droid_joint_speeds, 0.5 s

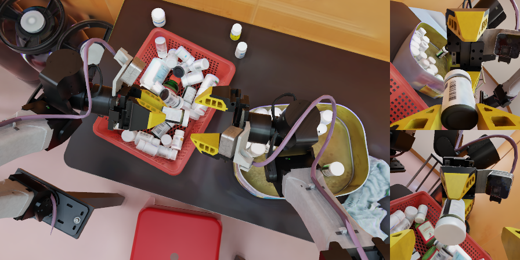R joints 32 117 63 50 -76 -47, 298 60 188, -30 95 -1, 70 23 68, 75. L joints -4 82 26 40 70 -35, 280 133 178, 25 -96 -9, -61 -23 76, 28. Camera 164 8 768, 19 8 -98, 44 -90 1

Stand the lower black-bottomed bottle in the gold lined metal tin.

[0.06, 0.03, 0.03, -0.01, 0.05, 0.01, 0.20, 0.00, 0.00, 0.01, -0.03, 0.00, 0.02, 0.76]
